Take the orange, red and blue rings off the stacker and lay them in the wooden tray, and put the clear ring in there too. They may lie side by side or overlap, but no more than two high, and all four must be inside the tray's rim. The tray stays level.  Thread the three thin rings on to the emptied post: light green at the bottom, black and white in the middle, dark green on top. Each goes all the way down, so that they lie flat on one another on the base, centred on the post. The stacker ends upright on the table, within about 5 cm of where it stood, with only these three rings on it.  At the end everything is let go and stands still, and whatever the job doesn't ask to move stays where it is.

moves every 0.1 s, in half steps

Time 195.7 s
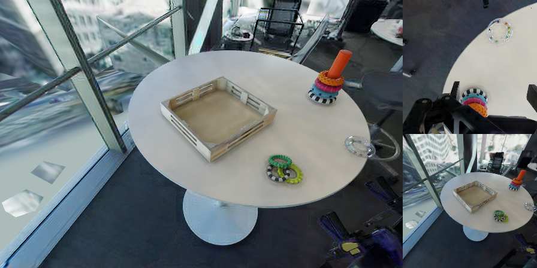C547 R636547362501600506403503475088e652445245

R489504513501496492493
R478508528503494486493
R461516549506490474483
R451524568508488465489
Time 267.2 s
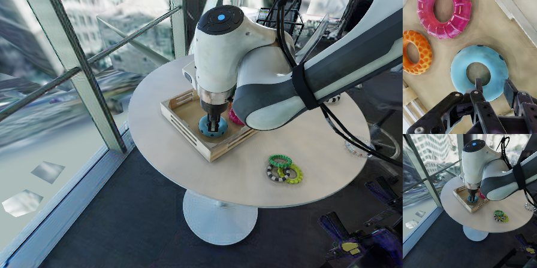C547 R510603363505594533491533406038e595480291

R496464494502498502506
R523450488502504502500
R553442480502512502500
R568446475500514500500
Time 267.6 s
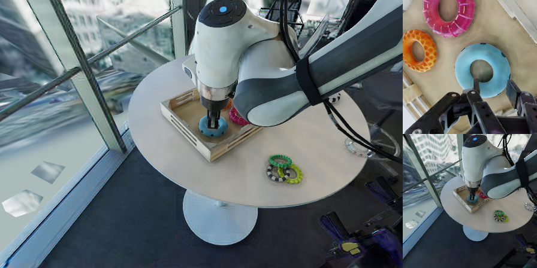C547 R511599363504594534489534407041e597478290

R594452469500520500500
R610460466498524500500
R620466466498526500500
R598472467498520502500
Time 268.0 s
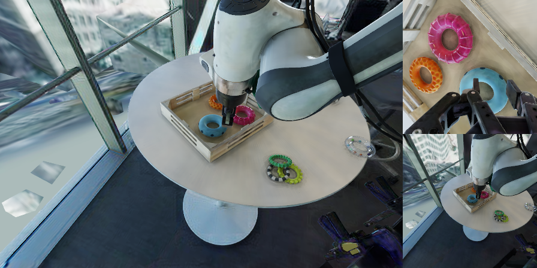C547 R522595361509594533481534408041e602471287

R598474467498520502500
R600474465500522504500
R608474464500524504500
R586476468500520506500
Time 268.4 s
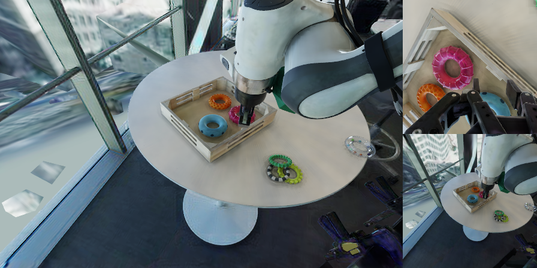C547 R535594359513594532473534410041e607465284

R590478468500520506500
R594478467500522506500
R606480465500524506500
R584482468500518506500
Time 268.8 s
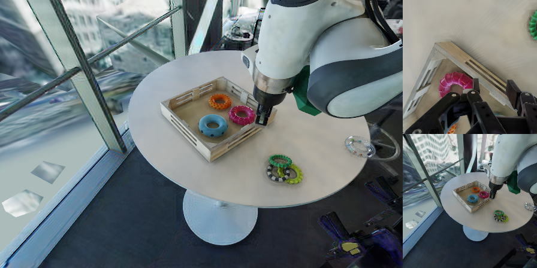C547 R547593357515594530465534413041e612461281

R588482468500518506500
R592482466500520506500
R602484465500524506500
R584484468500520506500
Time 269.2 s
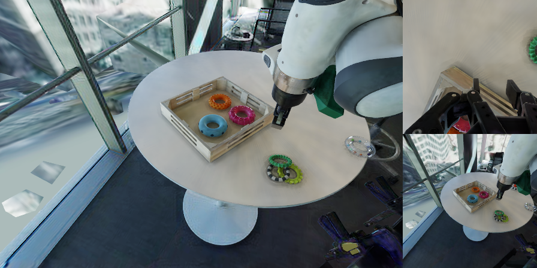C547 R558592355518594528457533416041e617457278

R586484468502520506500
R590486466502522506500
R600486465502524506500
R580486468502518506500
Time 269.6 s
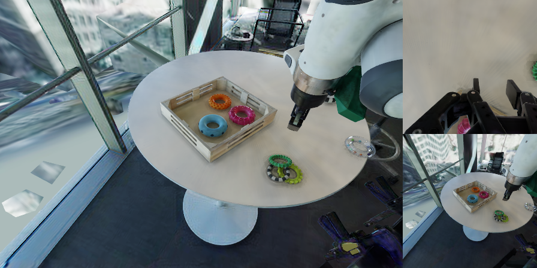C547 R570592353521594526449533421041e622454276

R584486470502518506500
R588488468502520506500
R600492467504522506500
R580492470504516506500
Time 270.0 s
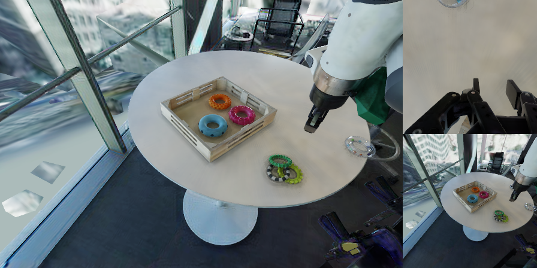C547 R582593351522595523441532425041e627452273

R582494470504516506500
R586494472504518504500
R598496471506522504500
R578494475506516504500
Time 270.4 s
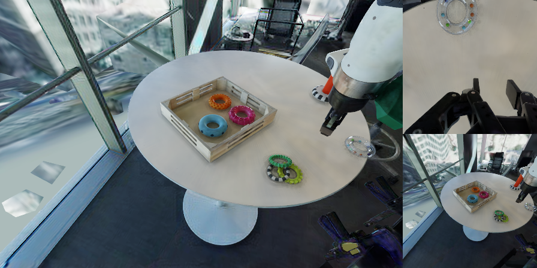C547 R593594349524595520435531431041e631450271

R580498472506516504500
R584500472506518504500
R594504469506520504500
R574500475506516506500
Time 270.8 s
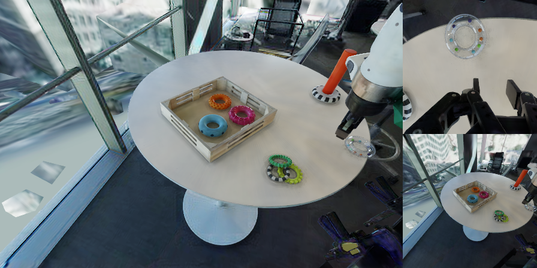C547 R605596347526595518429532437041e634449270

R570504473504514506500
R562506474504514506500
R560510476506514504500
R554510476506512504500
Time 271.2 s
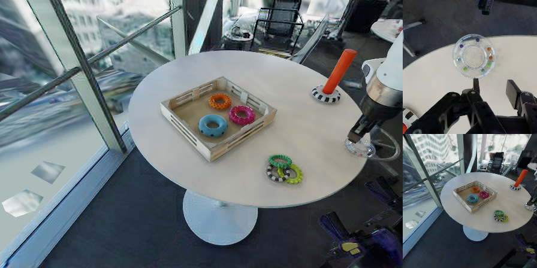C547 R614599345527595516424531443041e637449270

R543506479506510504500
R527510482504506504500
R515512485504504504500
R509516485504502504500
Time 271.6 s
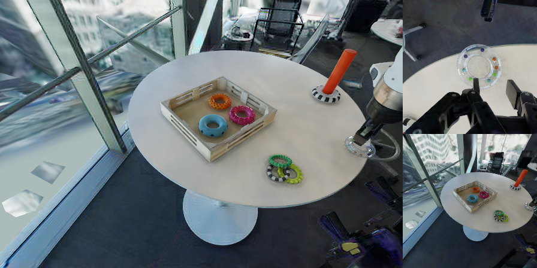C547 R618600344527595516422531445041e638449271

R505520488
R505522488
R505524490
R505522492
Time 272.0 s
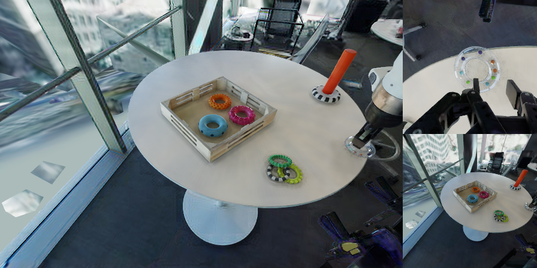C547 R619603343527595516422531445041e637449273

R505516492
R504510494
R502504496
hold
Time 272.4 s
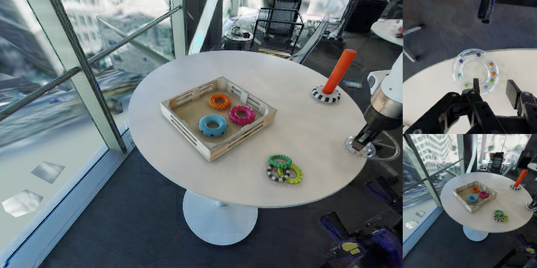C547 R619604343527595516422531445041e636450274

hold
hold
R502500496
R502502494
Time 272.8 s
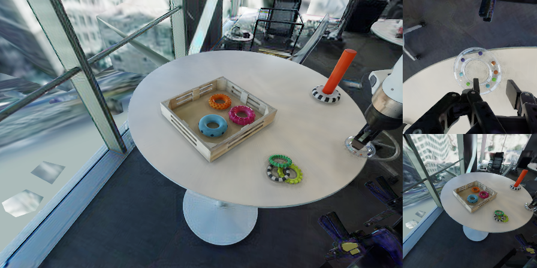C547 R619604344526595517422531446041e636450274

R499502492
R499500492
R498498494
hold
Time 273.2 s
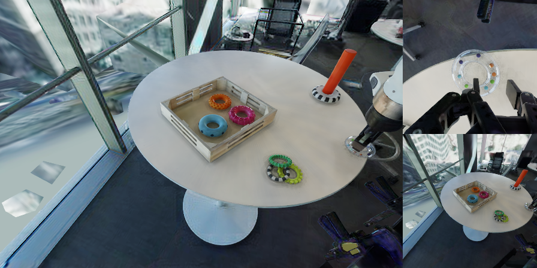C547 R619605343526595517422531446041e636450274

hold
hold
R502496500
hold
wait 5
